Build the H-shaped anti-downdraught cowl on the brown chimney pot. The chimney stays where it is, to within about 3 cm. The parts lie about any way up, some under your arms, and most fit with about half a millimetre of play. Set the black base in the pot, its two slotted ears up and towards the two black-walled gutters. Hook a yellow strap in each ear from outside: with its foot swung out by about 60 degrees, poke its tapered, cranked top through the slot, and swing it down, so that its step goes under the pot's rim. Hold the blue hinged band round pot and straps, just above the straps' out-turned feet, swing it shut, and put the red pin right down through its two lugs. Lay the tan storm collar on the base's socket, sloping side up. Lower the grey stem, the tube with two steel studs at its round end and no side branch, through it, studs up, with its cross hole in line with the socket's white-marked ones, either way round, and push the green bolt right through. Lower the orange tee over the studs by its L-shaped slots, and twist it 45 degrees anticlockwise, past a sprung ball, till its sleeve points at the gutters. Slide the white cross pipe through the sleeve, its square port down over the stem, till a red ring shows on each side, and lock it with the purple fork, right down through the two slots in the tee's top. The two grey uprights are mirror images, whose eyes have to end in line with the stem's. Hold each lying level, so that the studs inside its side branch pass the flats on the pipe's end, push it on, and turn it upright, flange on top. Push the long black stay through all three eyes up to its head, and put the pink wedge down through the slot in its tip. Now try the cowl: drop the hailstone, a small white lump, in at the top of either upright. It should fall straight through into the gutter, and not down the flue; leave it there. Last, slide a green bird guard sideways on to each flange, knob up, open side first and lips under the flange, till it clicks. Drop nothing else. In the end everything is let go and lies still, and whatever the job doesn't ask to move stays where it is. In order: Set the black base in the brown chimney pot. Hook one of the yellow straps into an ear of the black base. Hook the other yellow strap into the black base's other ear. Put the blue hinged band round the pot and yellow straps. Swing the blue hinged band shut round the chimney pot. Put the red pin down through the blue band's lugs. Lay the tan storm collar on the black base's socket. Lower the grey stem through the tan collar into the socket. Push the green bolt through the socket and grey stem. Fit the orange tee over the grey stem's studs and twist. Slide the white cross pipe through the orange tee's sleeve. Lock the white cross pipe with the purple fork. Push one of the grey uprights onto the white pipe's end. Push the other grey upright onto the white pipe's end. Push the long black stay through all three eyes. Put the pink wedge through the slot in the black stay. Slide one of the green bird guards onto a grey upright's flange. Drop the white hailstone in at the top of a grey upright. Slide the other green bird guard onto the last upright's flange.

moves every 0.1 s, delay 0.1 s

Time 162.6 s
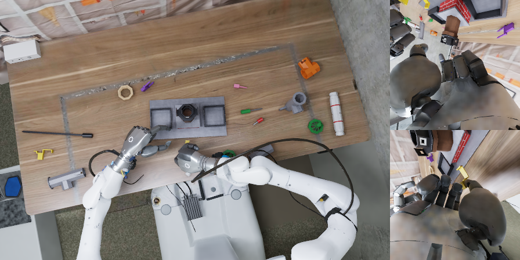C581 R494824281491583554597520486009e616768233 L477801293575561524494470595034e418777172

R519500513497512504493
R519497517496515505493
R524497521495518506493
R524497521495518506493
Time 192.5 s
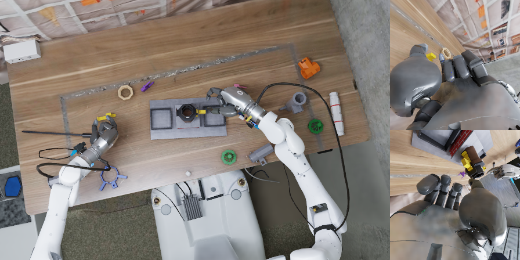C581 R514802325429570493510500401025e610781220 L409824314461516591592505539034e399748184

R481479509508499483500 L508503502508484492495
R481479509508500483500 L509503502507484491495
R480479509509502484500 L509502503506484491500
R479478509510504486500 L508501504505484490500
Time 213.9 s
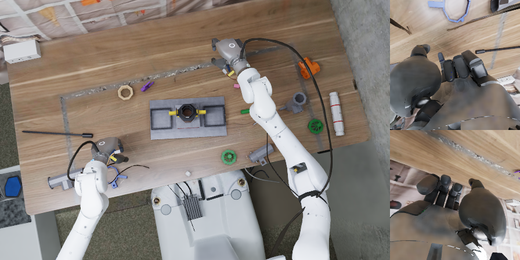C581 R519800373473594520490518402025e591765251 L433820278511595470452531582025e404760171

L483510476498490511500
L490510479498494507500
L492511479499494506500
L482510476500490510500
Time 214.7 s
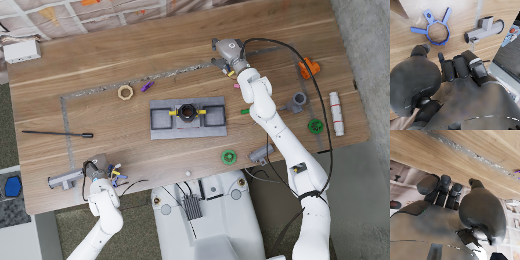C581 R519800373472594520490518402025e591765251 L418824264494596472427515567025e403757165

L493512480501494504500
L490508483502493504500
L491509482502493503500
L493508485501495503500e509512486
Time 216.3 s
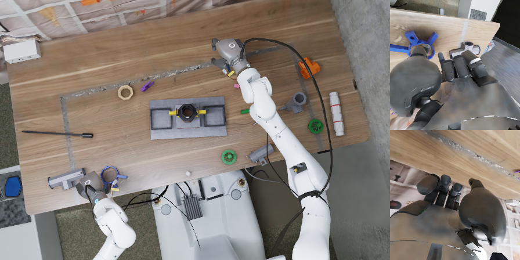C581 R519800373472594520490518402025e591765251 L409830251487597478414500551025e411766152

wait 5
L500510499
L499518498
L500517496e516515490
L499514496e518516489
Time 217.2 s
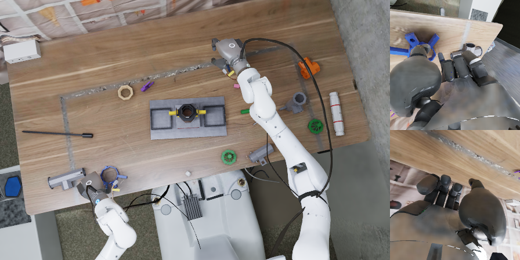C581 R519800373472594520490518402025e591765251 L409834251487597479414500552025e413768150

L498513497
L497512497
L498510498
L499509498e512509494
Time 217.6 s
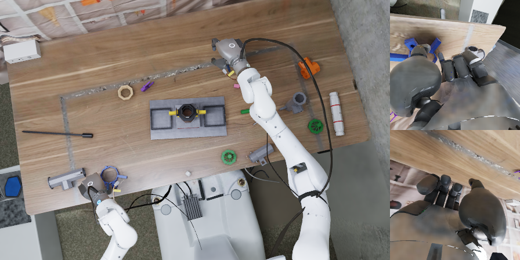C581 R519800373472594520490518402025e591765251 L408838250487597479414500551025e418772147

L500509498e514511494
L499507498
L497506499
L498506499
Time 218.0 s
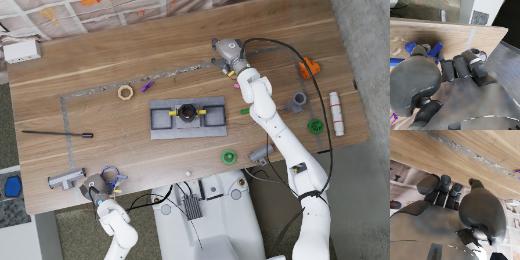C581 R519800373472594520490518402025e591765251 L408841249487597478414500551025e421775145

L499506499
L500503499
Le505504499
Le505504499
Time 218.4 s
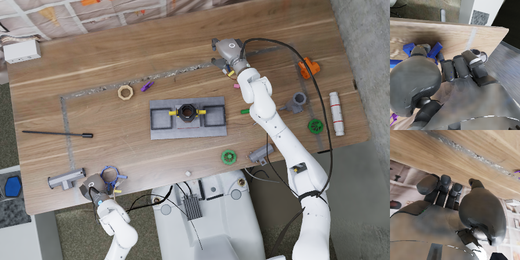C581 R519800373472594520490518402025e591765251 L408842249487597479414500551025e422775145

L500502499
L499502499
L499502499
L499502499
L500502499
L500502499
L500502499499500501474
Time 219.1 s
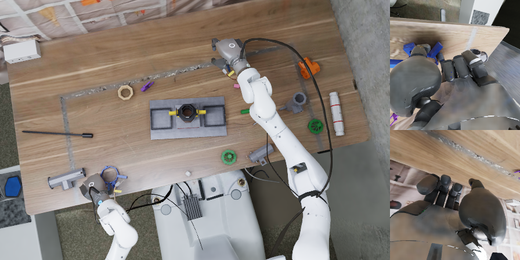C581 R519800373472594520490518402025e591765251 L408842250487597479414500551025e423776145

L500502499499500501474
L501501500500500500495
L501501499500500499495
L501501499500500499495
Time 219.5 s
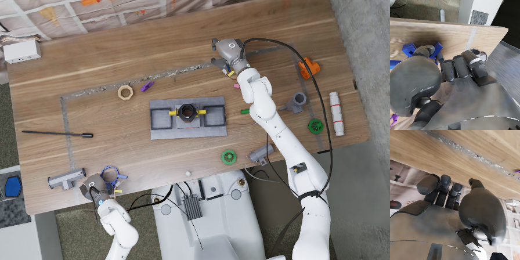C581 R519800373472594520490518402025e591765251 L408843249486597478414499551008e423776145

hold
hold
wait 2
L497500500500505500495
L494500501500510500495
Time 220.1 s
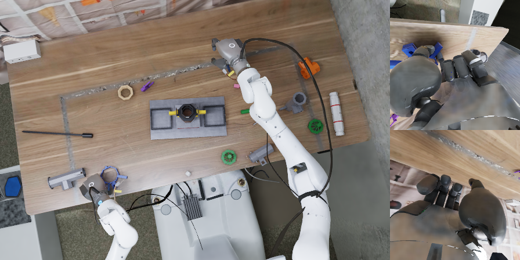C581 R519800373472594520490518402025e591765251 L408843250487597479415500552008e422775144

L489500500499514501495
L486500499499516501495
L484500499499516501495
L482500499499516502495
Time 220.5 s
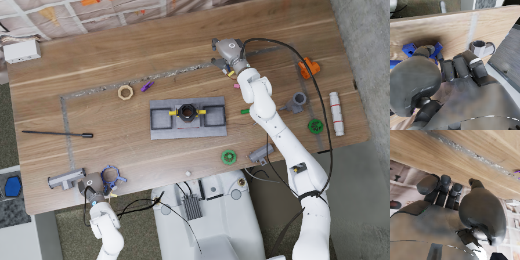C581 R519800373472594520490518402025e591765251 L406843251483597482428500569008e417768139

L482500500500516502495
L482499501500515501495
L485487500499510501495
L488476499499505502495
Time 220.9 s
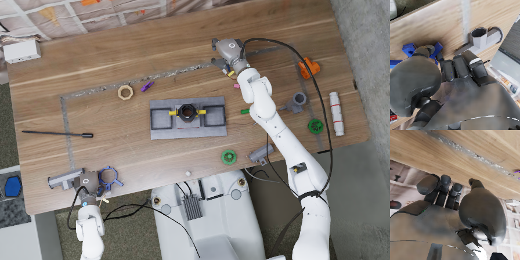C581 R519800373472594520490518402025e591765251 L402842252480597486444500583008e413759135

L494469503501503502495
L496470504
L497482503
L498491503
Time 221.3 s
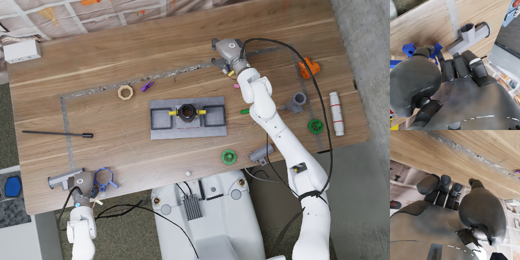C581 R519800373472594520490518402025e591765251 L400833252478597487447500585008e411754133

L500498501
L499498501
L499498501
L499498501
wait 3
R487499492499498506500 L507491511
R474498485498497511500 L514483521501498502495
R479500487498498509500 L513484519502499502495
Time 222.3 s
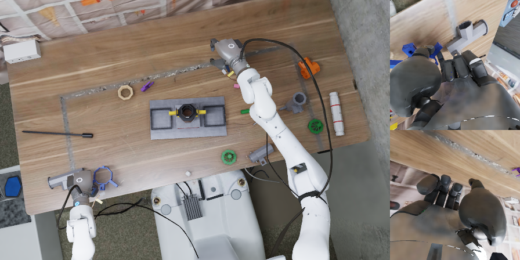C581 R516800371467593519491517402026e591766251 L400830254477596486447500584008e410754135

R480499487498498509500 L517486518502499501495
R477495485498498511500 L517484520502498502495
R473495481498497512500 L520479526504498502495
R474495481498497513510 L522480526504498501495
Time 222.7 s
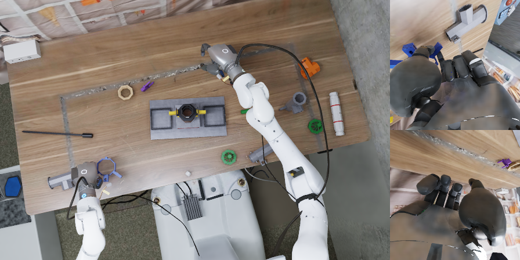C581 R507798365454588515492513401026e590770248 L406823261474596488444495583008e408756143

R476494481497498514510 L523481526503498501495
R478494481497498513506 L522480525504499501495
R479493481497498513500 L522480525504499501495
R479492482496499513500 L522481525504499501495
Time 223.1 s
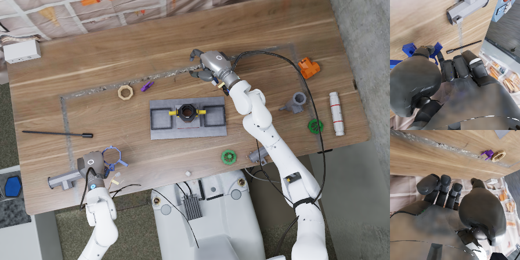C581 R497795358438578511493508401034e588774243 L413815271472596492441490580008e406760153

R481492482496499513500 L523482525505499500495
R482491482496500513500 L523482525505499500495
R484491482495500513500 L523481525505499500495
R485491483495500512500 L521481525505499500495
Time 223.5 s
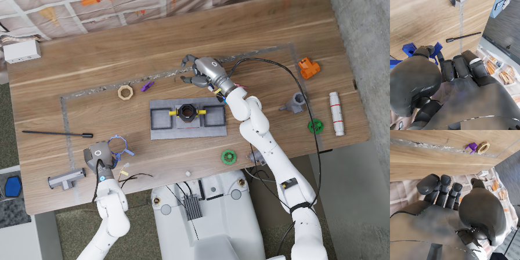C581 R490792351425566506494502400035e586779239 L420807280470596498440483578008e408766164

R487491484495500512500 L520482524506499500495
R488490484494501513500 L521482525506500500495
R489491485494501512500 L521483524506500500495
R490491485494501512500 L520481525507500501495
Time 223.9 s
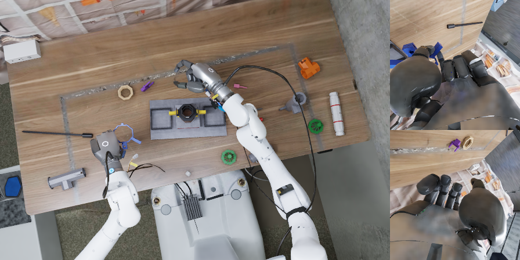C581 R484787345415553502494493400035e583783234 L428799290470595505439476575008e413772174

R492491485494502512500 L520481525507500500495
R493492486494502512500 L520482524506500500495
R493492486493502512500e495508486 L519482524507500500495
R494492486492502512500e495508486 L520481525508500500495
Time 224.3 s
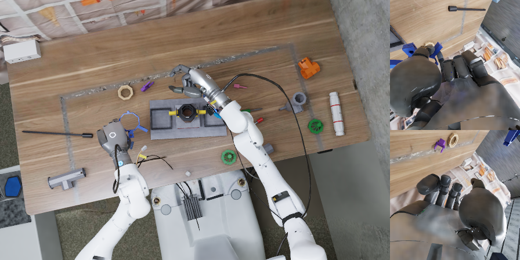C581 R480783339407538500494484401035e579786228 L435791299469594514439468572008e419777183

R495493487493501510500 L519482523508500500495
R496493485491502512500 L518483522508501500495
R497492484489504514500 L517484521507501500495e522511513
R497494482487504515500 L510490513504500500495e518510506
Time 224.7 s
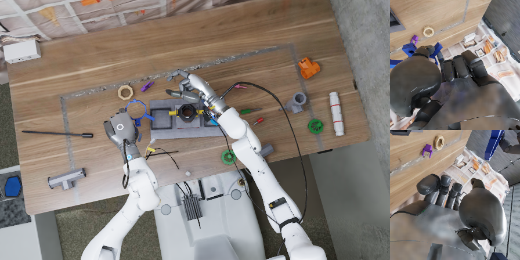C581 R478780334402522499495472404035e576789222 L442784308468592525439460569008e425780190

R498496483486504515500 L503497505
R500498484485504514500 L498501500
R501499484485504513500
R502501484485504513500
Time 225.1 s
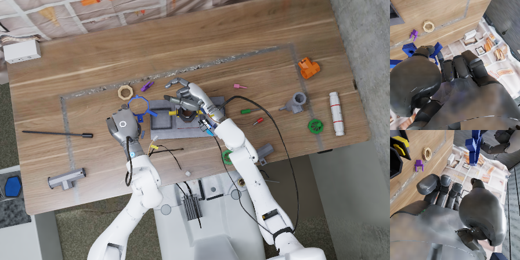C581 R477778328400502502498453412035e570792212 L443782310469591527439459568008e429782191

R502503484484504512500 Le508505497
R502507483483504511500 Le509507496
R502507483483504510500
R502510481482503509500e491501478
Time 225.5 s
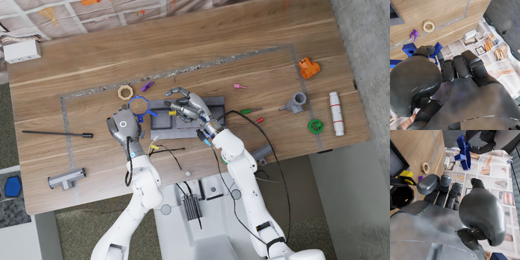C581 R477779321401487508503435424035e563794202 L444782310469591527439459568008e431784190

R502511481482503509500e494500480
R502508488490502505500
R502507489492502503500 Le508505497
R502507489491502503500 Le509506497
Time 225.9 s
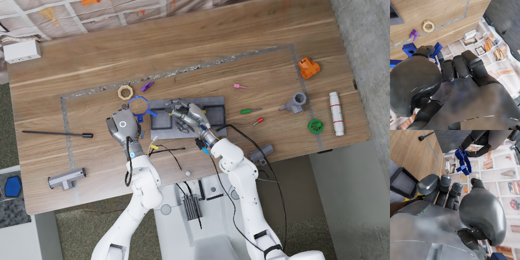C581 R477783315403480514507422438035e560794195 L443782310468591527439459568008e432784190

R500507488490501504500e501501492
R501506491492501504500e506502496
R502506495496500501500
R501505494497500500500
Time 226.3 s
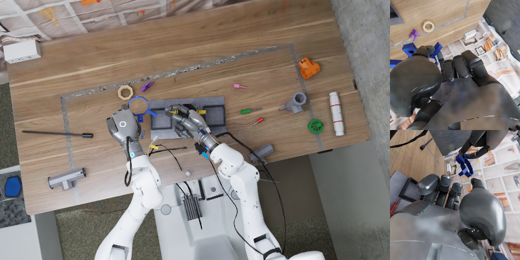C581 R477785311405476518511416448035e560794193 L443782310468591527439459568008e434785189

R501504494496501501500 Le508505497
R501504493495501502500e505501497 Le509505497
R500505493495500502500e508502499
R501506495496500500500
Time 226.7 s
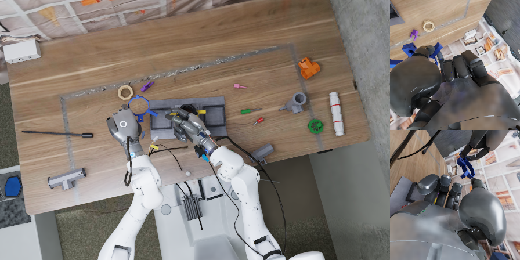C581 R477786309405475520513413452035e560794191 L444782310468591527439459568008e436786189

R501504497
hold
hold
hold
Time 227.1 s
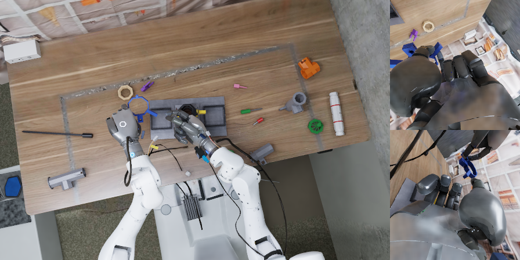C581 R477787308405476521512412455035e560794191 L443782310468591527439459568008e436786188

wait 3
R491499501
R483498503
R484498502
R486497502e505501510
R487498503500500501500e508502512
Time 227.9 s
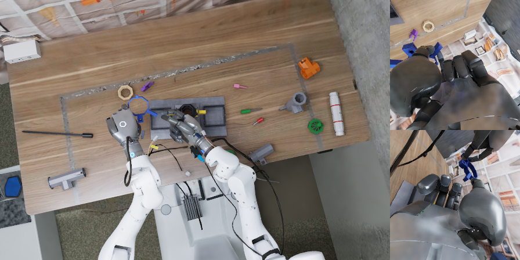C581 R473787309405475521513411455035e558793192 L443782310468591527439459568008e436786188

R488499502
R490499501
R491498501
R491497502e505500510
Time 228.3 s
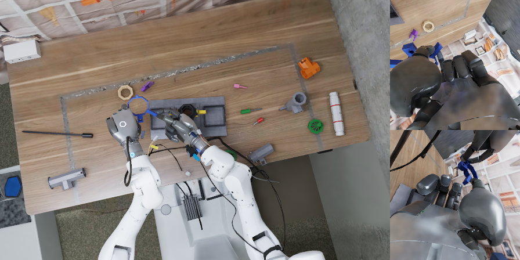C581 R469786310406475521514412455035e560794195 L443782310468591527439459568008e436786188

R493498502e508501510
R494500501501499499494
R493499501500499499494
R495499501
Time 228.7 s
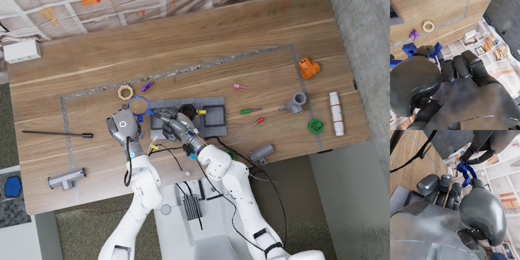C581 R466786310406475521514412455032e561794198 L443782310468591527439459568008e436786188

R497498501
Re505501504
Re505501503
hold
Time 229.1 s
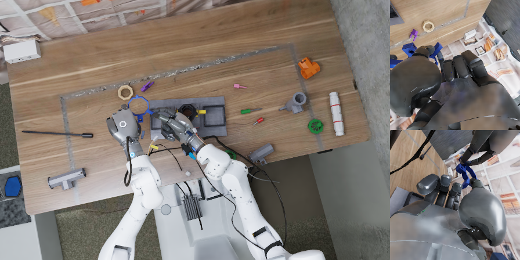C581 R466785310406475521514411456031e561794199 L443782310468591527439459568008e436786188

R499501500501500499470
R499501500501500499470
R499501500500500500488
R500501500500500500488
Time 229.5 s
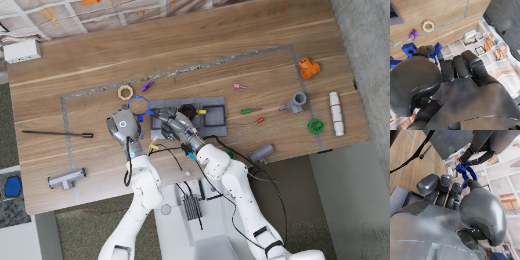C581 R465785311405475521514412455014e562794199 L443782310468591527439459568008e436786188

R500501500500500500488
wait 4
R501500500499498498490 L498499501498504501495
R502499500498496497490 L497497502496507502495
R502495501498495497490 L494492503496508504495
R503493502497495497490 L494490503496509504495
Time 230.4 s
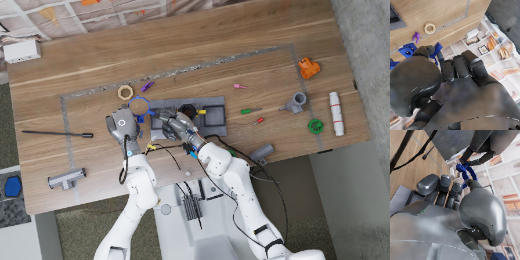C581 R466786311404478519513410458014e562793202 L443783310469592525444461573008e432784188

R503493502497494496490e504496525 L493491504496511504495
R503492503497493496490e506495529 L492489505496511505495
R503492503497492496490 L492489505495512505495
R503492504496493496490 L492490506495512504495
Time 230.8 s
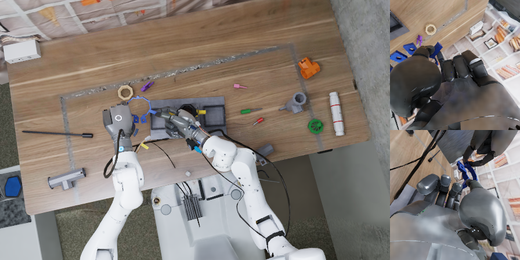C581 R468784311402484512511407464014e563792211 L441781311468592522458465584008e423778188

R502492504496493496490 L491490507495513504495
R502492504496492496490e507488536 L491490508495513504495
R503492505495492496490e511486539 L491490509495514504495
R504493506496491495490 L492491510494514503495
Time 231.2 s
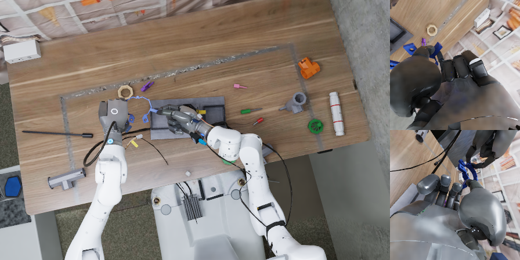C581 R469782313401490503509405471014e563788222 L438779313468593520476472593008e414770190

R503493506496491495490 L492491510494514503495
R503492506495491496490 L493491511494515503495
R503494506495492496490 L493493511494515503495
R502495507496492496490 L494494511495515502495
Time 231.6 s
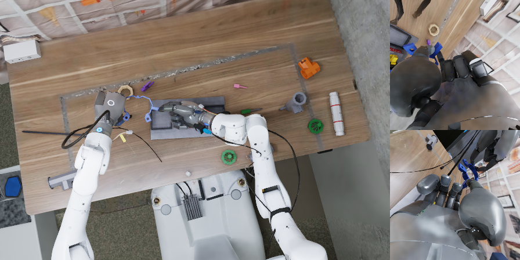C581 R471780314400495492507402479014e567781236 L436777317469593517497481598008e409761195

R502496507496491496490e522471537 L494496511494514501495
R502496507496491496490e521467536 L495497511494514501495
R503496507496492496490 L497497512494514501495
R502496506496492496490 L497498511494514500495
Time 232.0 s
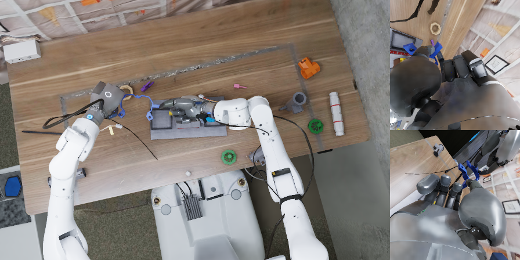C581 R472779316402498480505401487014e575770249 L435776320470594516518489598008e407752203

R502497506496493496490 L498499511495513500495
R502497506496493496490 L499499510495512500495
R501498504498496497490e509473517 L499499506497507500495
R501498504498496497490 L500499506497507499495
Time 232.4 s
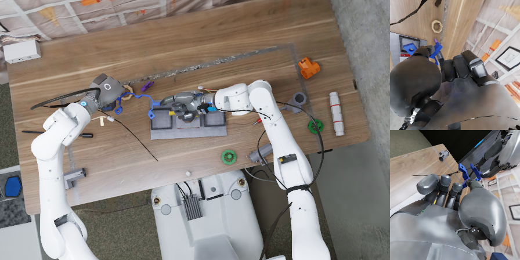C581 R472777318404499472503400493014e578758259 L434776324473595514535496594008e409744214

R502500503497494497490 L500501507496509499495
R502499505497494498490 L500500508496510499495
R501498505497495498490 L500499508497509499495
R501499503499497498490e502477509 L500499505498505499495
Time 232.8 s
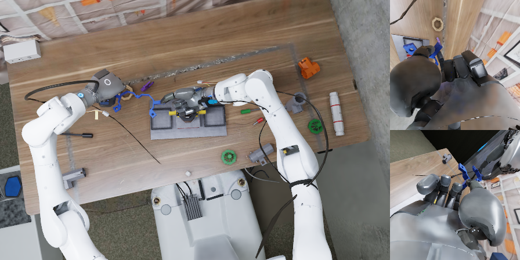C581 R473777320406500465501400498014e578748264 L434776326475596513546500589008e412737222

Re505487505 L500498502
hold
hold
hold
